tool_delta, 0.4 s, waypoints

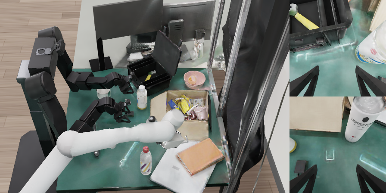R -97 1637 1408, 71 71 3, 4 0 -100, 71. L -92 1665 1673, 57 79 25, 34 5 -94, 66. Camera 1769, 0 72 69, 100 0 0

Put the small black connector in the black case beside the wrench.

R522588465500518500513 L448580476477492525502
